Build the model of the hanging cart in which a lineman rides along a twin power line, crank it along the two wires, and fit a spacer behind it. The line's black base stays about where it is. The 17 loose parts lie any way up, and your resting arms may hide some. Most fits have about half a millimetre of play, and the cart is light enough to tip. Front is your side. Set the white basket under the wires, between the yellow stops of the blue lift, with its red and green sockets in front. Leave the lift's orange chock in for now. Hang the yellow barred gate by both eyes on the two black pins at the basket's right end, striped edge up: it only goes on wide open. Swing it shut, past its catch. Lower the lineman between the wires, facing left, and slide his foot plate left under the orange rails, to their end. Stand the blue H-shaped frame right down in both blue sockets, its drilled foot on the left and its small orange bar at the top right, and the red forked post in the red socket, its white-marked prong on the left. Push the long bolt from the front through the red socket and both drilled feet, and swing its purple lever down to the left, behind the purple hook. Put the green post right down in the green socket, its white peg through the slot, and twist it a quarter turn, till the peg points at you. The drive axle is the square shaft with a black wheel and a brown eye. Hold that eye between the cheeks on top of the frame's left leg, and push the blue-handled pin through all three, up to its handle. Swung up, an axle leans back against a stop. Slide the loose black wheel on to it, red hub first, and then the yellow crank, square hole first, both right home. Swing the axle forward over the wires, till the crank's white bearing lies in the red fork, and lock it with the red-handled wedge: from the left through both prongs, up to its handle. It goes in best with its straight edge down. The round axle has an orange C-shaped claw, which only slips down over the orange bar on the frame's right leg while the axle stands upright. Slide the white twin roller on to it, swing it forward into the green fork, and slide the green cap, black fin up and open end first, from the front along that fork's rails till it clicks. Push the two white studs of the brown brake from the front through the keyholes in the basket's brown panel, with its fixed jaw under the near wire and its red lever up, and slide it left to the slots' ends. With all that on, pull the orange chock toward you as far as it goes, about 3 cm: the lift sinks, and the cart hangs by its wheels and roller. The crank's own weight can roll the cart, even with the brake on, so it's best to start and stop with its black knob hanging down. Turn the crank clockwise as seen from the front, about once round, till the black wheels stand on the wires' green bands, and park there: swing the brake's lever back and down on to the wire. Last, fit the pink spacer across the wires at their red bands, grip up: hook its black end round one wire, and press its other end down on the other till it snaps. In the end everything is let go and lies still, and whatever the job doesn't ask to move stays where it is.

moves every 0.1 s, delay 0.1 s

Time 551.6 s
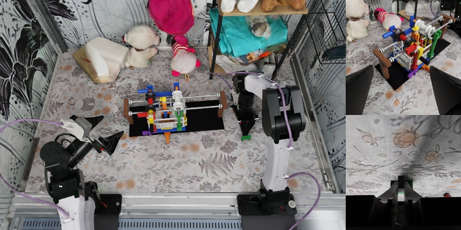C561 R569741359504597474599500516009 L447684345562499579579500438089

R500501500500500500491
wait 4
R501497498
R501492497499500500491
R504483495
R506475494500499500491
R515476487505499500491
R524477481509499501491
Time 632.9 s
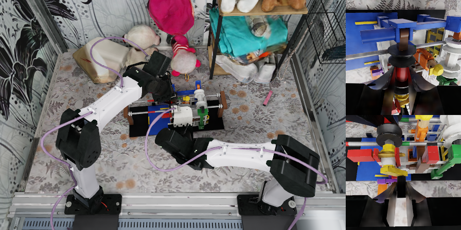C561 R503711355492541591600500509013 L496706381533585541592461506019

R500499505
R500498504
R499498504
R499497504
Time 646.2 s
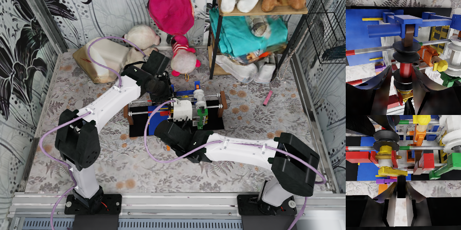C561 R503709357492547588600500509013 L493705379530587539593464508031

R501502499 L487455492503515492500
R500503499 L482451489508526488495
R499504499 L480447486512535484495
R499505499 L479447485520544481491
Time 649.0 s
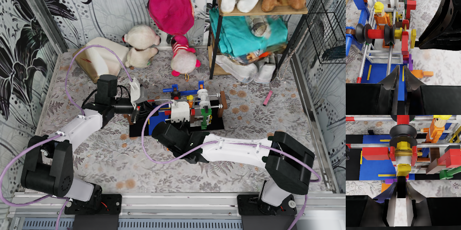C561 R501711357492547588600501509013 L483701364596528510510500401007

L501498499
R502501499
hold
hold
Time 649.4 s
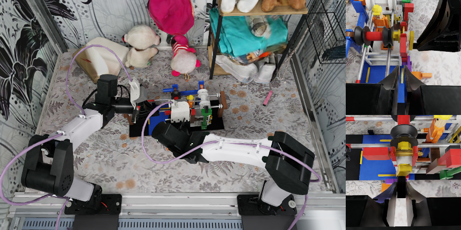C561 R501711357492547588600501509013 L484701364596526509509500400007

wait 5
L500499501
L501499501
L503498501
L505498500
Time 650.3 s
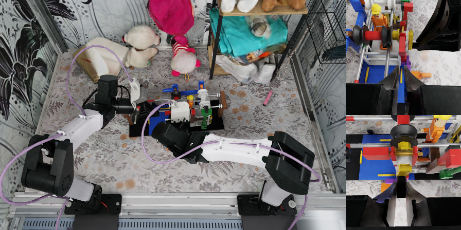C561 R501711357492548588600501509013 L484701363596526508508499400007

L506498501
L506498503
L506498504
L506498505
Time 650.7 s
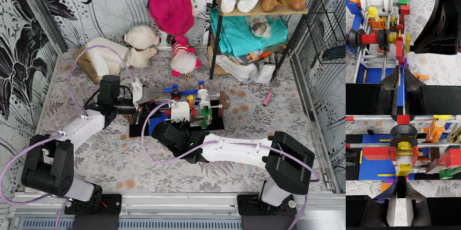C561 R501711357492548588600501509013 L486701362596526507507499400007

L507499505
L507499506
L506500506
L506501506501499501500
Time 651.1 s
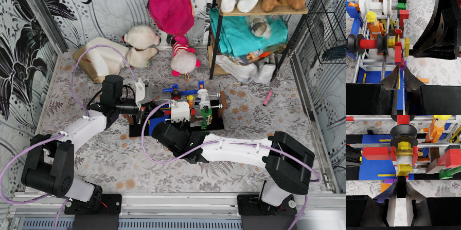C561 R501711357492547588600500509013 L488700362596526507507499400007

L504501507
L504502507
L502501508
L502500508
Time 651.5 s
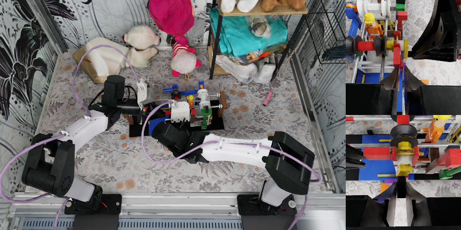C561 R501711357492547588600500509013 L489701362596526506506499400007

L501499508
L501499508
L501498507
L501496506
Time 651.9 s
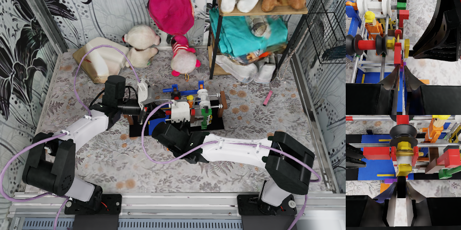C561 R501712357493547588600500508013 L489701362596527507507499400007

L501495505
L501495503
L501497501
hold
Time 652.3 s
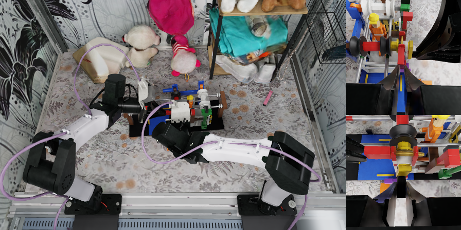C561 R501712357493547588600500508013 L490701364596527508508500400007

hold
hold
R499500500500500500517
R500500500500500500517
R499500500500500500514
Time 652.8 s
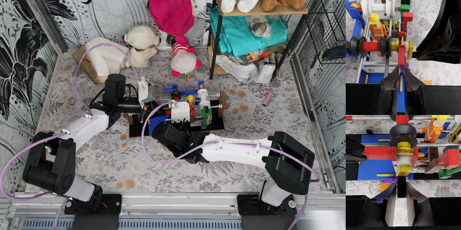C561 R501712357493547588600500508022 L490700364596527508508500400007

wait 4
R501499499 L497500500
R502498497 L494499499
R504495492499500498500 L489499498
R506493488499500497500 L485498496
R506488484 L479494496499500499500
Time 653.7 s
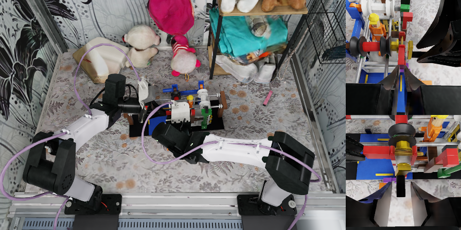C561 R502712356493548588600498509030 L489701364596527508508500400007

R505483483499501499500 L474490496499498498500
R507480485498500500500 L468482492500491495500
R509477486496499500500 L465476487501484493500
R516476496491499502494 L460478477502477491500
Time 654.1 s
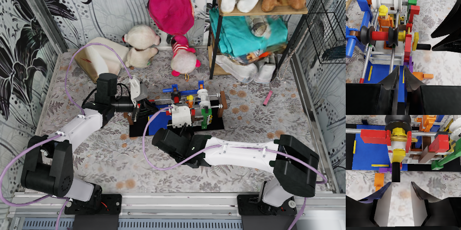C561 R505710351495550586599494510030 L482699365595526514515499401007

R521476502485498504494 L457482474501473490500
R520481510483498506487 L456487477501471490517
R520486516483499506487 L456490480500470490517
R513491512488499504488 L458493481499472491537
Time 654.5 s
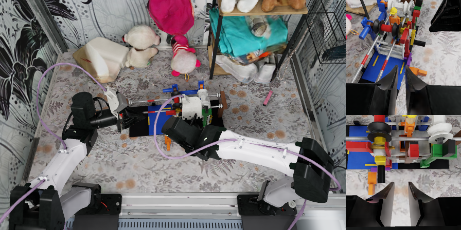C561 R513704353495558582600498507018 L470691356591516538538502408017

R506493509492499502493 L459497481498473491526
R499493503495497502500 L460499482498474491540
R495491501497497503500 L461505482496474491525
R493491501498497503500 L465509486495476492533
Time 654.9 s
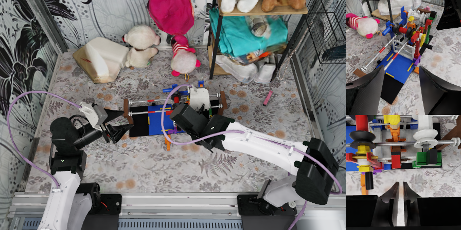C561 R517703356497563577600498505007 L458683349580503560560506420062

R493491501499497503500 L469510489495479493518
R493491502499498504500 L476514495494484494514
R493491502499498504500 L480518499492487495500
R494491502499498504500 L487520501492492496500
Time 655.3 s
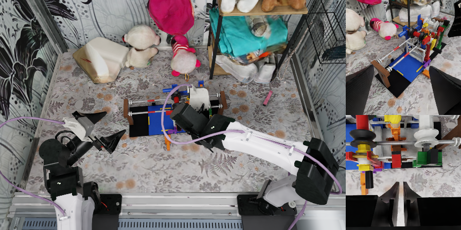C561 R517703356496564577600498507007 L450679344567495574574508433088

R496494501 L491519503492494496500
R498498500 L493519503493496497500
L494518503494496497500
L494517504494496498500
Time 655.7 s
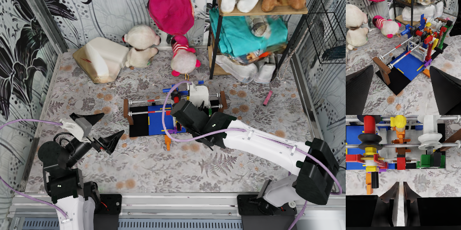C561 R515701356493565576600501508007 L449679344565496576576506435089

L494517504494496498500
L495515504495496498500
L495510503497497499500
L497505502
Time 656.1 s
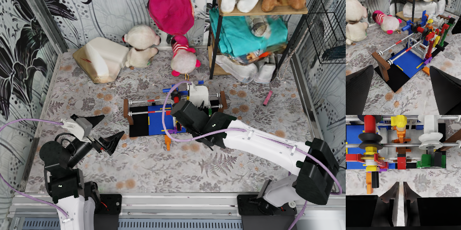C561 R515701356493565576600501508007 L448683344563498577577501437089

hold
L500498500
L501498499
L501498499
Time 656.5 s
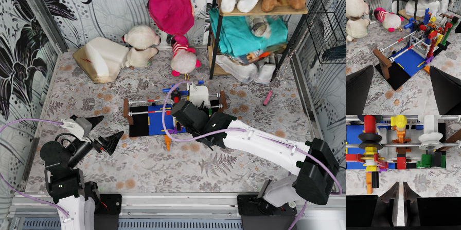C561 R515701356493565576600502508007 L447684345562499578578500438089

L501498499
L501498500
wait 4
R500498501
R500497502
R500494505
R500492508
R499492510
R498494510
R497498510
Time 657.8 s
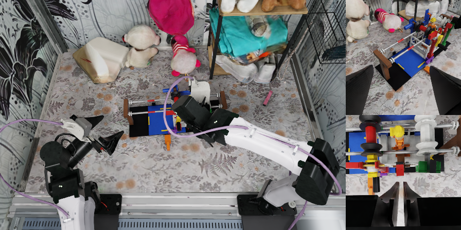C561 R516698359493563577600503507007 L447684345562498578578501438089

R496502510498498497500
R495506511497498497500
R494509511497498497500
R494511511497498497500
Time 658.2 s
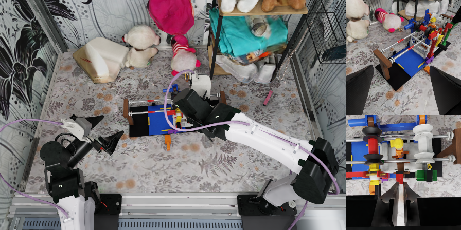C561 R516695362493562578600503506007 L447684345562499578578501438089

R493510512497498498500
R492510513498497499500
R491510514498497499500
R491511514498497500500
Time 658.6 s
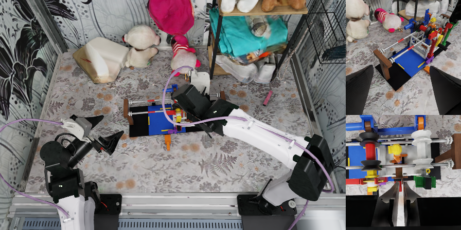C561 R516695366495563577600501506007 L447684345562499578578501438089

R489511515
R489512515
R488512515
R488513514
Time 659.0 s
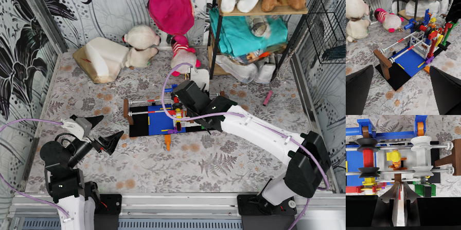C561 R517697369495564577600501506007 L447684345562499578578501438089

R488515513
R489517512
R490518510
R490518506
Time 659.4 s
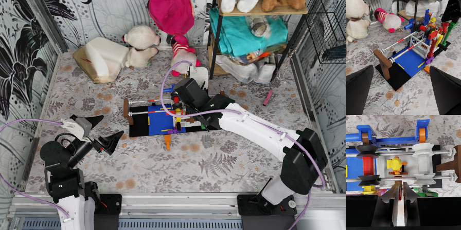C561 R516699373494563577600501506007 L447684345562499578578501438089

R491518502
R492517500
R493518499
R494519498497498498500
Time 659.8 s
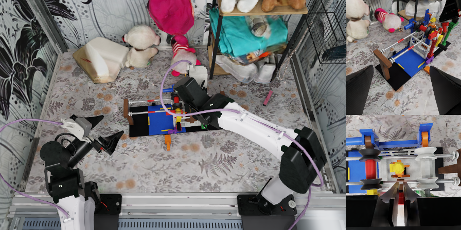C561 R515698374493562578600503506007 L447684345562499578578501438089

R495519498497498498500
R495519498497499498500
R496518498497499498500
R497514497498499498500
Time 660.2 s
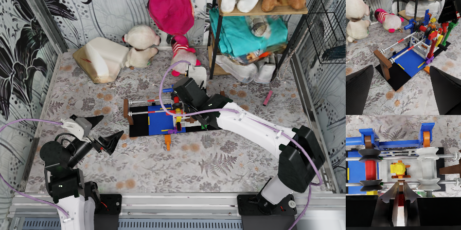C561 R514700374494563578600502507007 L447684345562498578578501438089

R500509497
R501506496
R502506495497499498500
R502506495497499498500
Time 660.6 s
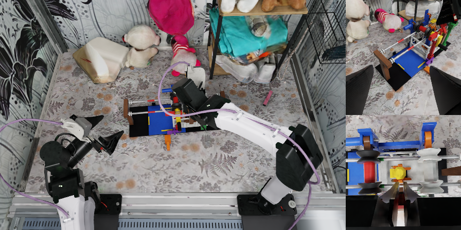C561 R513701375493562578600503507007 L447684345562498578578501438089

R502505495497499498500
R502505495497499498500
R502505495498499498500
R502505495498499498500
R502505496
R502505496
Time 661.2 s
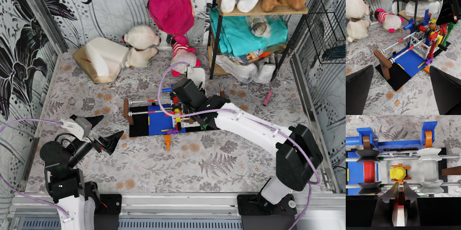C561 R513702375493562578600502507007 L447684345562498578578501438089

R502504497
R502503497
R501502498
R501502498
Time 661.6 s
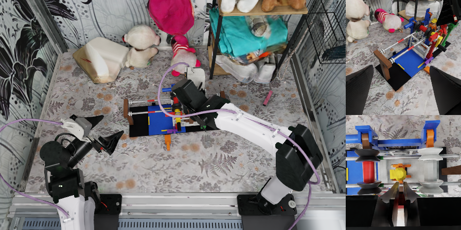C561 R514702375493563578600502507007 L447684345562498578578501438089

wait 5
R501500500
R502499500
R502498501
R502497502
R502496503
R502494503
R502493504
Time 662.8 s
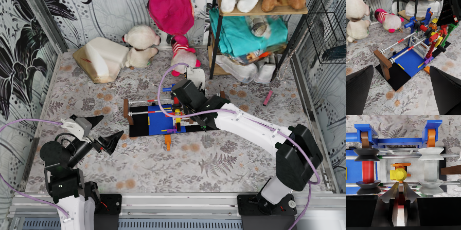C561 R514702374494563577600501507007 L447684345562498578578501438089

R502492504499501500500
R501491501
R501489498
R500486494
R500483490
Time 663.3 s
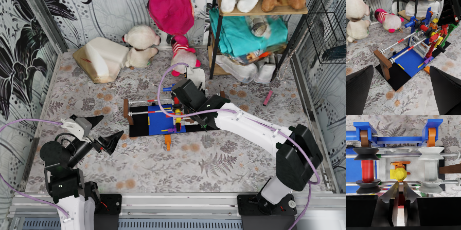C561 R514702374494564577600500508007 L447684345562498578578501438089

R499479486
R499476484
R499478484501502503500
R498480487502502504500
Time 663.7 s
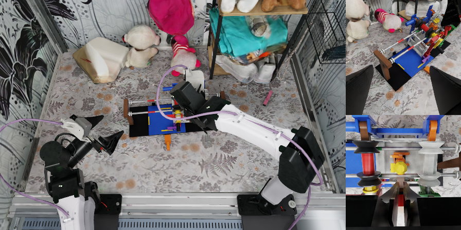C561 R514701369495566575600497509006 L447684345562498578578501438089

R497483495503503506500
R496483499504503507500
R496482502505503508500
R496481504505503507500
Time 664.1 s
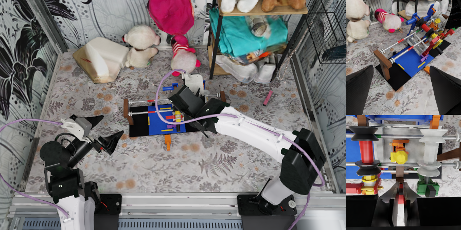C561 R515702366496568573599495510006 L447684345562498578578501438089

R497482504505503507500
R497482504505503507500
R496481505505502507500
R496482504505502506500
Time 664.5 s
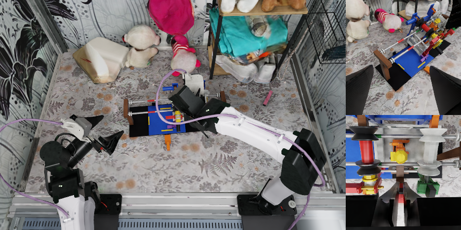C561 R515701365496567574600496509006 L447684345562498578578501438089

R497486505505502505500
R496490505504501504500
R496493505503501503500
R497495505
